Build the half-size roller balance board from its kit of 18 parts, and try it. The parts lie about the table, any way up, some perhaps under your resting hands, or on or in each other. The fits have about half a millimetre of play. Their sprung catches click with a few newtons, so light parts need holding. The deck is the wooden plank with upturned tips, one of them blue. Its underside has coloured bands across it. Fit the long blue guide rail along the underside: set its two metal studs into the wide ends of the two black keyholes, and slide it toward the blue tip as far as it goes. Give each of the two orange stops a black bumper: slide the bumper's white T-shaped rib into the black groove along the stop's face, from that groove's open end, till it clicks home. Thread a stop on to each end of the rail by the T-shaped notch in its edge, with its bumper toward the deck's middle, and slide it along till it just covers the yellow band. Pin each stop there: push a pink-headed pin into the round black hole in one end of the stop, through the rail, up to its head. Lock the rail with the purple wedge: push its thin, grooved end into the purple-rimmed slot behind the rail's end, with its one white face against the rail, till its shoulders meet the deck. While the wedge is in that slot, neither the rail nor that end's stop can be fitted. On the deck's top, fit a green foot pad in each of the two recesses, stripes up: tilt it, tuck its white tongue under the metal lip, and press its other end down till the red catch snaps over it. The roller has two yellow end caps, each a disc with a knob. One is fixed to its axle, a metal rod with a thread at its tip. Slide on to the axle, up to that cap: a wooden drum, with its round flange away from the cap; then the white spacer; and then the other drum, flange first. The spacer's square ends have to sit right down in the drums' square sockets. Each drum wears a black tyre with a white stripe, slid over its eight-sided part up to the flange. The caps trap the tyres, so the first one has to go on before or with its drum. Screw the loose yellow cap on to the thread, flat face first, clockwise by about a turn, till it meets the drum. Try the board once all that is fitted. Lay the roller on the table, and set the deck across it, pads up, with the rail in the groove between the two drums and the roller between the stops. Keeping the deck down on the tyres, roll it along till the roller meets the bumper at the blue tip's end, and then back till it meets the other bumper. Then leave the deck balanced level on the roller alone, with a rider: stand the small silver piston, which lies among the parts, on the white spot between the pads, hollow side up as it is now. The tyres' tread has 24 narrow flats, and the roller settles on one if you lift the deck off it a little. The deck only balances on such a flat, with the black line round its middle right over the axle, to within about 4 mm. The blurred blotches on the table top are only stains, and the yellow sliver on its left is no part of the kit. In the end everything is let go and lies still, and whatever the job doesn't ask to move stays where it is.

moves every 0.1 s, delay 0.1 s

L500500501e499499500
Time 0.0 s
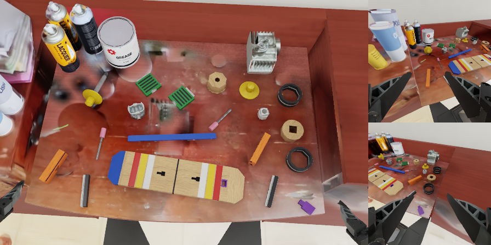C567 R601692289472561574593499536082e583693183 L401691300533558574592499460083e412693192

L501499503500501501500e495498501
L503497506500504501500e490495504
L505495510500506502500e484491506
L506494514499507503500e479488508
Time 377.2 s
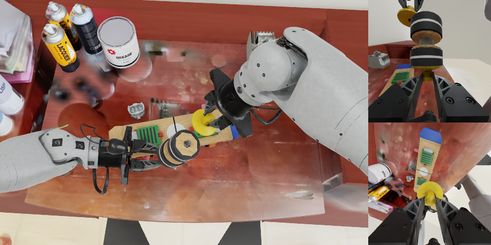C567 R515671325458591499546520413022e579591259 L494704314598521500500499400022e393633272

R498496496501497501490e503500497
hold
hold
hold
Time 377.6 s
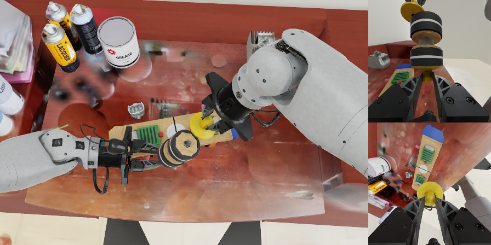C567 R514669323458591499550522416022e581591257 L494704314598521500500499400022e393633272

hold
R499500499503496500490e502501499
R495502497508486501490e507504500
R490503492513474503490e512507501
R487505485515466504490e516510501
R487504479515464503490e516511501
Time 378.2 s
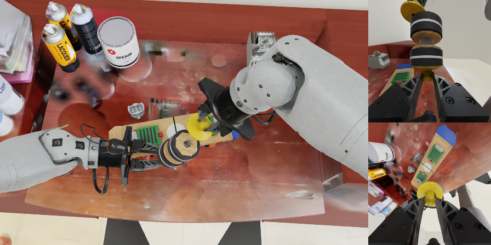C567 R512670321457590501570534438022e584592257 L494704314598521500500499400022e393633272

R489502477512469503490e514510501
R493501483506480502490e509507500
R497501493502492501490e504503501
R498501499
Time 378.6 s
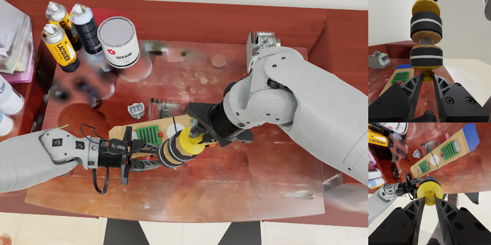C567 R509671314455589498586543473022e588595256 L494704314598521500500499400022e393633272

hold
hold
hold
R499502499
R499503500
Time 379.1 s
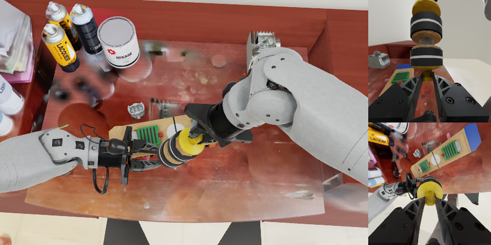C567 R508671314455589498586543474022e589596257 L494704314598521500500499400022e393633272

R499503500
R499503500
R498503500
R499503500
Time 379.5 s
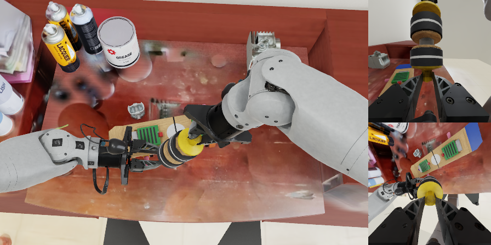C567 R508672314454589498586544474022e589596257 L494704314598521500500499400022e393633272

R499503500
R498503500
R498503500500500500490
R498503499
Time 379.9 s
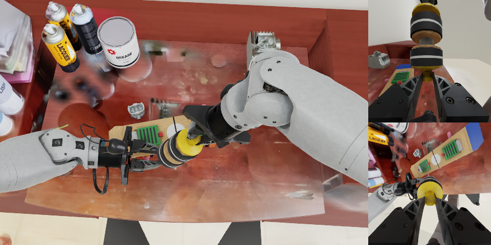C567 R507673314454589498586544474022e589596257 L494704314598521500500499400022e393633272

R499503499
R499503500501500500490
R499502500
R499501499494512500490
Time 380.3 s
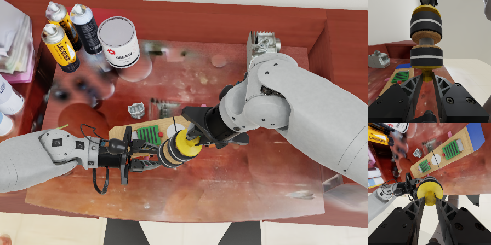C567 R507674314454589499586544475022e588596257 L494704314598522500500499400022e393633272

R499501500488523499490
R500501500487525499490
R500500500487525499490
R500501499487525498490
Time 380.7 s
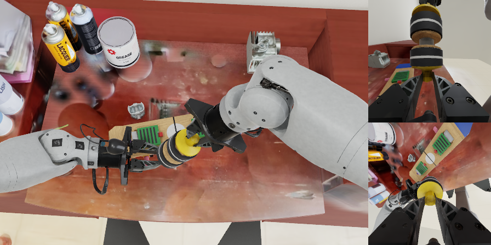C567 R507674314453588499573538442022e587594257 L494704314598522500501499400022e393633272

R500501499487525498490
R501501499487525499490
R501501499487525499490
R501501499486525498490
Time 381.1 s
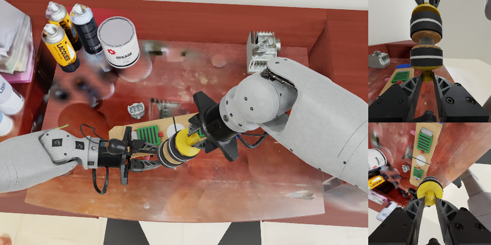C567 R507674314453588499540520411022e584592256 L494704314598521500500499400022e393633272

R500502499486525498490
R500501500487525499490
R501501500487525499490
R500502500493513499490
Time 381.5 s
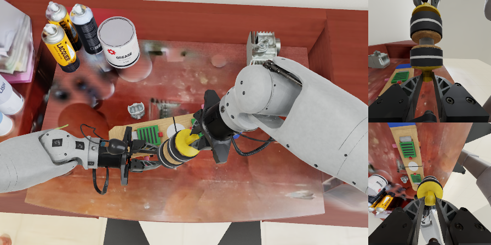C567 R507674314453588499503500400022e583591255 L494704314598521500500499400022e393633272

R500503501498502499490
R500502501494511499490
R500502500488523499490
R500502500487525498490
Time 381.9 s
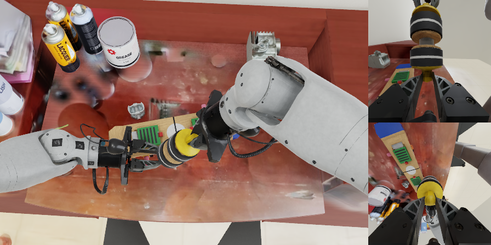C567 R507674314453588499489493401022e582590255 L494704314598522500501499400022e393633272

R500502499487525498490
R500501499487525499490
R501501500487524499490
R501501500487525498490
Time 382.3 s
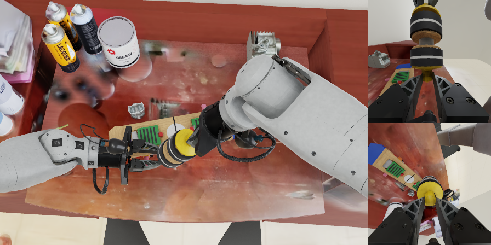C567 R506674314453588499449472419022e578587254 L494704314598521500501499400022e393633272

R501501500487525498490e472483490
R501501500487525498490e464481487
R502502500487526498490
R502502500487525498490
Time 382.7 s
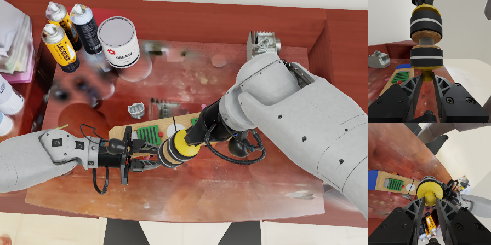C567 R506674314453588499426460447022e569583251 L494704314598521500500499400022e393633272

R502501500487525498490
R502501500493514498490e470493492
R502501500499503499490e486497496
hold
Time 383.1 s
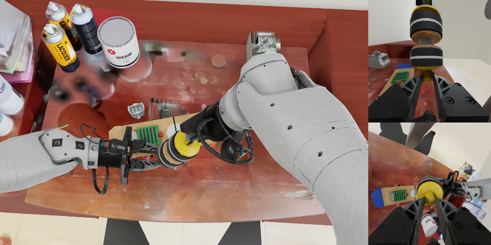C567 R506674314453588499415455474022e557579248 L494704314598521500500499400022e393633272

hold
hold
R501502500
R501503501
R501502501494511499490
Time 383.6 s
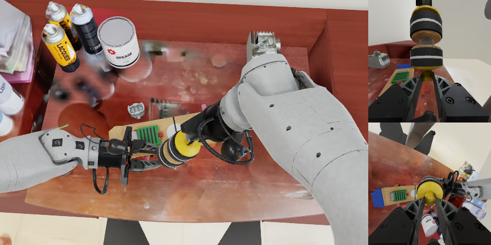C567 R506674314453588499415455474022e555579248 L494704314598521500500499400022e393633272

R500502500488522499490
R501501500487525498490
R501501500487525498490
R501501500487525499490
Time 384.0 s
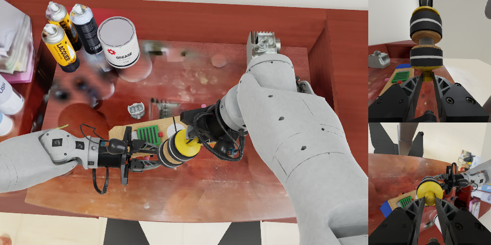C567 R507675315454589499412454509022e545578247 L494704314598522500501499400022e393633272

R499500499486526500490
R500501499486525499490e482501498
R500501499487525499490e483501498
R500500500487525499490
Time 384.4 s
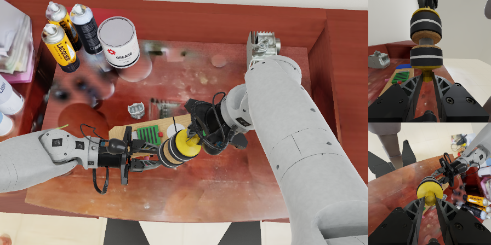C567 R507675315454589499423460551022e543578246 L494704314598521500500499400022e393633272

R500500500487525499490
R500500500487524499490e519499502
R499500500487525499490e523498503
R496499499492514501490
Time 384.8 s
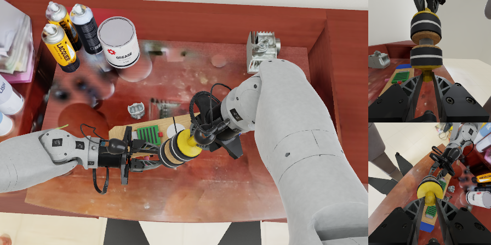C567 R508675315455589499453477585022e543578246 L494703314598521500500499400022e393633272

R497501498
R497500499494511501490
R497500499489522500490
R497500499487524500490
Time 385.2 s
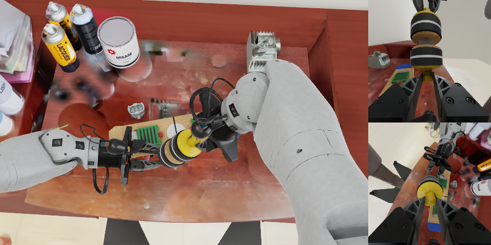C567 R508676314455589499466484593022e545578246 L494704314598521500500499400022e393633272

R497500499487524500490e506500501
R498500500487525500490e507500501
R497499499487525500490
R498499499487525500490
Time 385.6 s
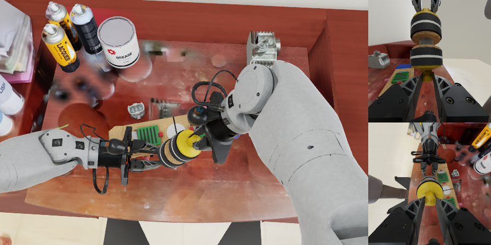C567 R507676314455589499509506599022e546578246 L494704314598521500500499400022e393633272

R498499500487525500490
R498499500487525499490e502500500
R499499500487525499490e503500500
R498499500488524500490
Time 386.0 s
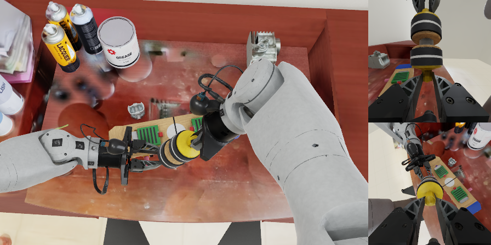C567 R507676314455589499542522588022e544578246 L494704314598521500500499400022e393633272

R498499500487525500490
R498499500493514500490
hold
hold
